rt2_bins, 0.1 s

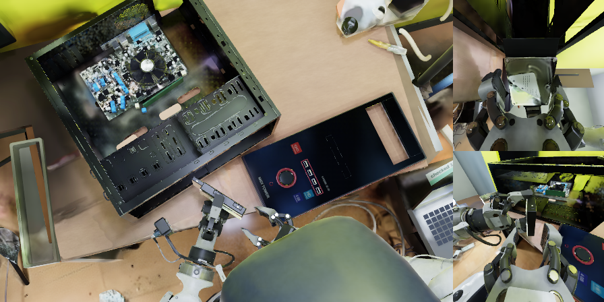R 258 -46 101, 84 53 -10, 53 -85 -1, 48. L 328 -2 92, 74 -67 -1, 0 -1 100, 91. Camera 192 44 1330, 18 -9 -98, -43 -90 0

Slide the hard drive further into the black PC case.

0 136 133 128 128 128 128 155 133 131 127 128 128 128 151
